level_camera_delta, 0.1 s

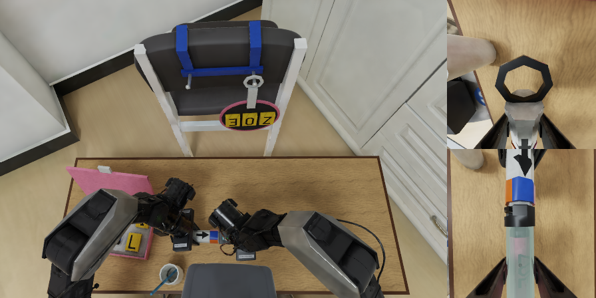R 39 886 124, -1 99 16, 1 -16 99, 32. L -95 889 125, 39 91 -13, 1 14 99, 32. Camera 1276, -2 91 41, 100 2 0

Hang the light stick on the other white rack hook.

R499503502480500501484 L504497500520500498486
